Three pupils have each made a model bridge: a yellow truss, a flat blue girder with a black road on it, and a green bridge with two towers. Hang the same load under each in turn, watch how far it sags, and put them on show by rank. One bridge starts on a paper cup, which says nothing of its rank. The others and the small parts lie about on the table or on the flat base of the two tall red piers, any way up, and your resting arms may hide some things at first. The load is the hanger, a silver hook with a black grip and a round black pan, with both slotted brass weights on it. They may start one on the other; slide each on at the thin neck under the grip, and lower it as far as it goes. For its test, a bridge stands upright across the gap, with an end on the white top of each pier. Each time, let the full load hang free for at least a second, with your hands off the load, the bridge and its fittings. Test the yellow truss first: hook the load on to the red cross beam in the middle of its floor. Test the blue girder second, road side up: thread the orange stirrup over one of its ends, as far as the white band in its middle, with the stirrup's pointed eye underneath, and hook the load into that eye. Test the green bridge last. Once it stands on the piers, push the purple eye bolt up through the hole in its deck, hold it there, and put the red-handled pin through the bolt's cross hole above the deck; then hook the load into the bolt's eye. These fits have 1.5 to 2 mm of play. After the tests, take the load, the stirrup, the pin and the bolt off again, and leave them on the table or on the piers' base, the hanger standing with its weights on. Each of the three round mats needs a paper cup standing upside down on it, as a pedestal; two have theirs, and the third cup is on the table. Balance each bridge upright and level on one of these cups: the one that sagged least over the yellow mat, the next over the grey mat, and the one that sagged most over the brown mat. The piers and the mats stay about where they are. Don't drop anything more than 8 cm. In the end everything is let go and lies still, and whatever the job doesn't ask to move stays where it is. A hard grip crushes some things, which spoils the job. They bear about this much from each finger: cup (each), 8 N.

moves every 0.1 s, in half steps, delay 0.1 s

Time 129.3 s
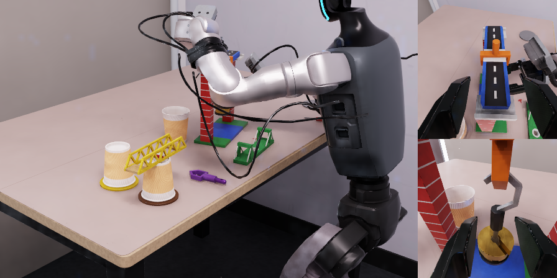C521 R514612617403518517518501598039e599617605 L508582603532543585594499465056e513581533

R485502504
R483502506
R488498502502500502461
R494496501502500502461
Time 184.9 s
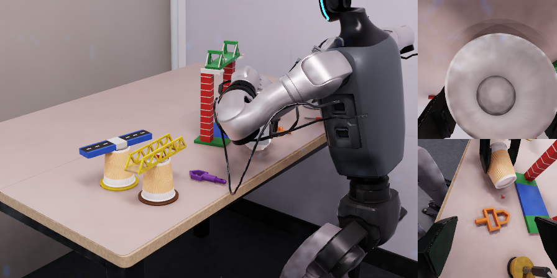C521 R564614622442552437419464545081e625577627 L535633594504584555400500506064e519599532

L502516502
L504510503
L502504500
L502504498498500502518
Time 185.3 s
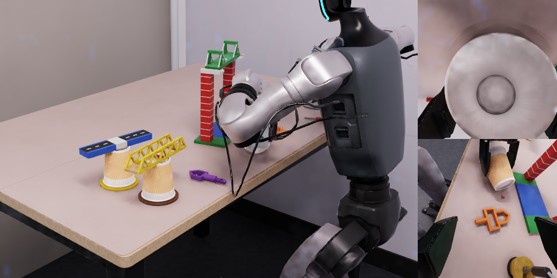C521 R564614622442552437419464545081e625577627 L535635594503583555400500506064e520600531

L504504499498500502518
L504504499498500500511
L508502499
L506500499
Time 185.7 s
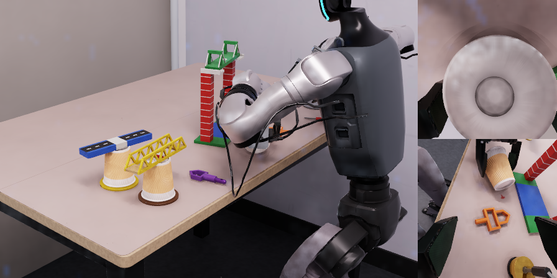C521 R564614622442552437419464545081e625577627 L534636594502584555400499505081e520601531

hold
hold
hold
hold
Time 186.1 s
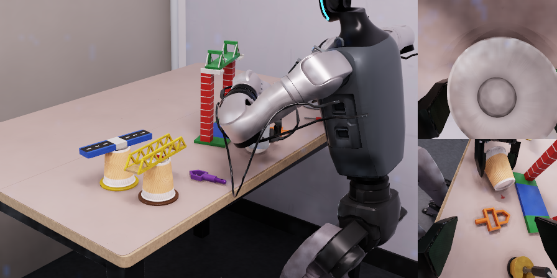C521 R564614622442552437419464545081e625577627 L535636594503584554400500506081e520600531

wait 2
R484508486504494501500 L501484496
R468514471506488499500 L499468492
R442528450510480499500 L500454488
R432540436512478498500 L498450486
R425548427515474496500 L500454488503500496500
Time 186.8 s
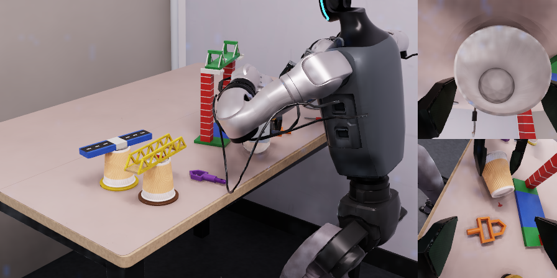C521 R556616617446553435416460537081e621582629 L535631593502584555400499506081e518597531

R428552425515474494500 L499458490503498492500
R435550430515476496500 L501458496507492481500
R444548438515478496500 L500456500508488469500
R460538452513482496500 L502450502514482456500
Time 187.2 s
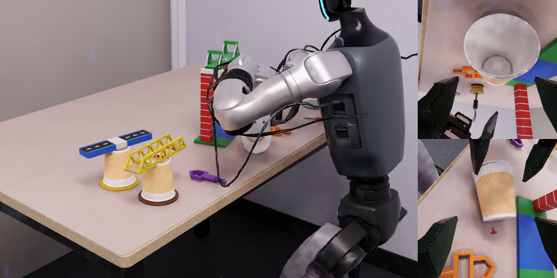C521 R543623604456558431412458521081e609592630 L535623591507582556400506504081e517593529

R470530466510486497500 L500446500515480450500
R486520482506492497500 L502436498520476440500
R493510489504496499500 L506428497525474433500
R499502496 L507422495530472427500
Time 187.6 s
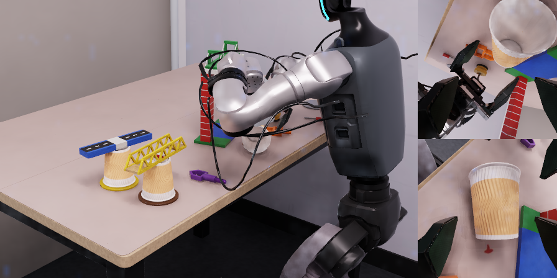C521 R538627599462561431410458513081e602596629 L536615590525572564407536494081e518591522

R499498496 L505418495532472428500
R499498494 L497416492534472428495
R499498496 L493418489535472426495
R499498496 L486422486535472426495
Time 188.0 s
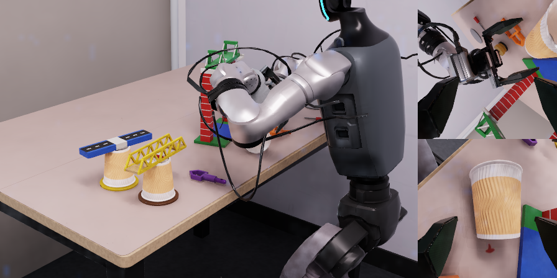C521 R538628599462562432410459513081e602596629 L538604588540546580434575490078e523593511

R499498496 L480426485532472428495e541506453
R499498496 L472436482530470427495e542508457
L466446481530470427500
L461458478528468427495
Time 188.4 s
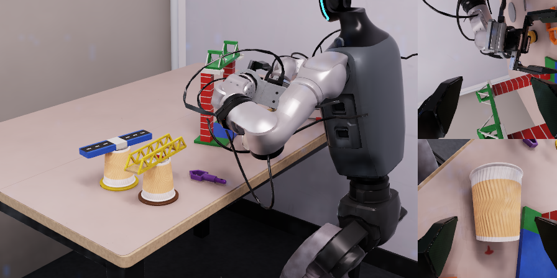C521 R538627598462562431410458512081e602596629 L536595585539517590470595495072e530595504

L457466474526468427500
L454484471522468426495
L452494469520466426500
L450510465516466426500
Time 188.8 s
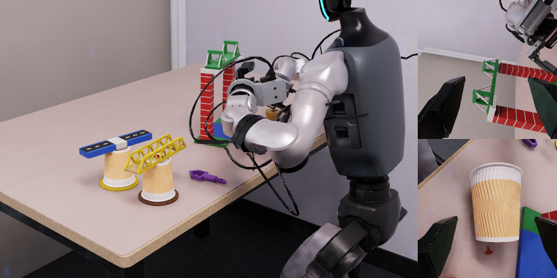C521 R538627598462562431410458512081e601596629 L529590581518486597520597510066e541599498

L453520461514464425500
L459532460512464427495
L461544458510462427495
L466556455506460426495
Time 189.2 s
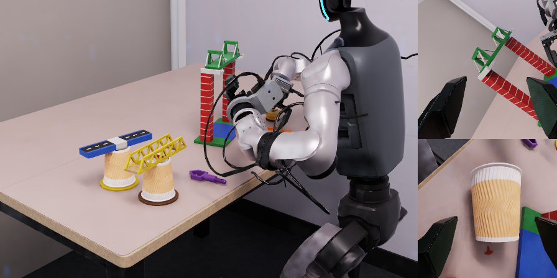C521 R538627598462562432410458512081e601596629 L520595574487477596556579526063e552601494

L468562451506458426500
L475570448502458426500
L477574446502458428500
L479578445500456429500
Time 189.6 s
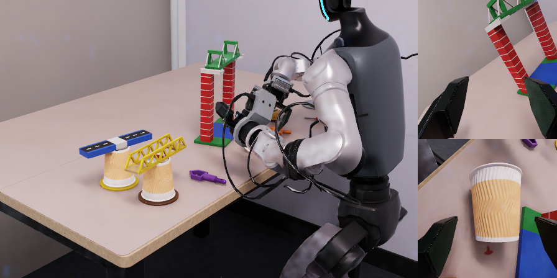C521 R538627598462562431410458512081e601596629 L514607565454488588575548546059e562599492

L479580445498452429500
L478580442496450429500
L476580442494450430500
L471572446491452436500
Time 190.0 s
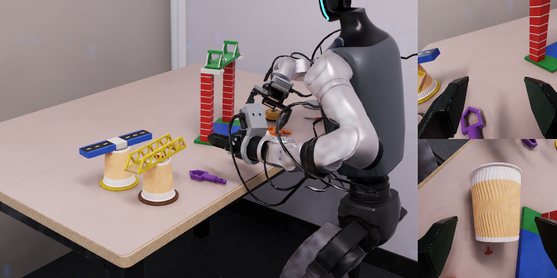C521 R538627598462562431410458512081e601596629 L509620555430512570571518568059e568596490

L465562449490454442500
L471544464490464456500
L478530473492474469500
L492518483494486483500
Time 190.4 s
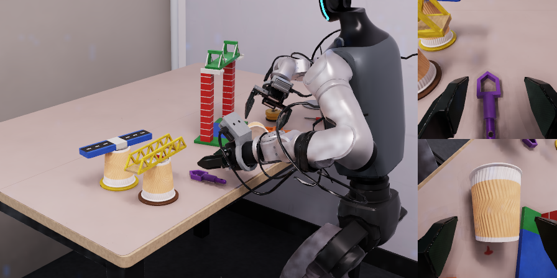C521 R538627598462562432410458512081e601596629 L503629547422538550554501584059e566596490

L499510490495494491500
L503502496
hold
hold
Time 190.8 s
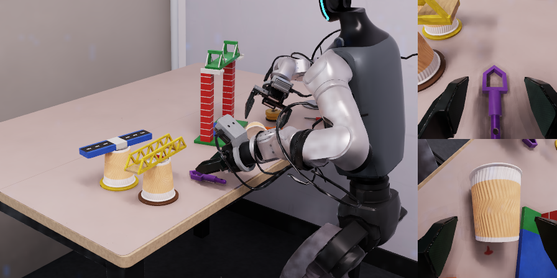C521 R538627598462562432410458512081e601596629 L502631546422543546550499586059e564597490

hold
L503500496
hold
hold
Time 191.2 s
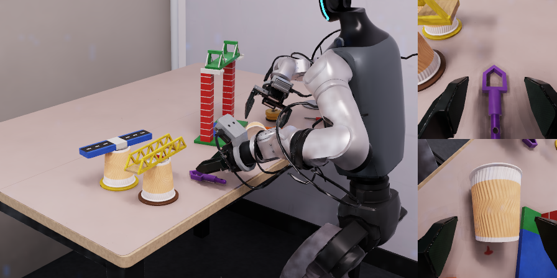C521 R538627598462562432410458512081e601596629 L502631546422544546551500586059e564597490

hold
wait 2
L493512505
L487524506502500502500
L487530506
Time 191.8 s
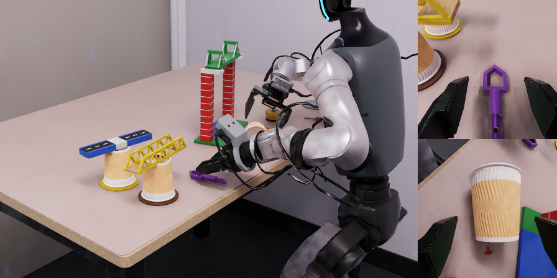C521 R538627598462562432410458512081e601596629 L502631546422543546551500586059e564597490

L491528505
L493524505
L491520505
L494516503
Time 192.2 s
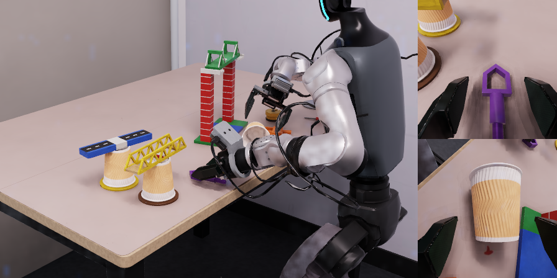C521 R538627598462562432410458512081e601596629 L500635547422542546550500586059e563600492

L493514505
L493516505
L493518507
L495514503
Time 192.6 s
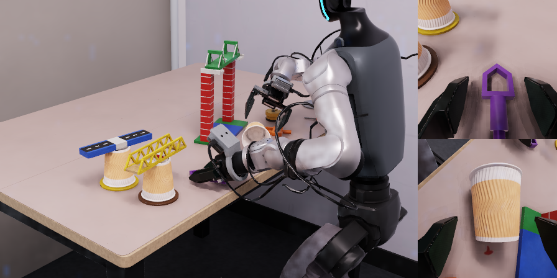C521 R538627598462562432410458512081e601596629 L499637548422543546550500586059e562602493

L497508504500500500461
L500504502500500500461
L500502502500500500474
L500502502500500500489
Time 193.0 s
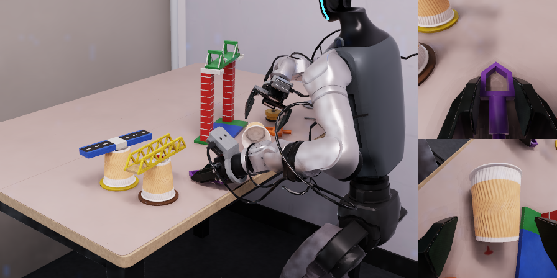C521 R538627598462562432410458512081e601596629 L498638548422543545550500587031e561603494

L500502502500500500489
L500502502500500500489
hold
hold
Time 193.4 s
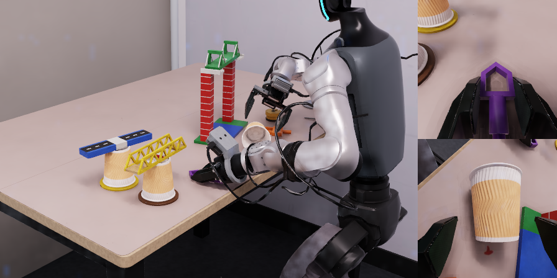C521 R538627598462562432410458512081e601596629 L498638548422543546550500586032e561603494

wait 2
R495510495498498500500
R487518490498494500500
R485526490
R489526492
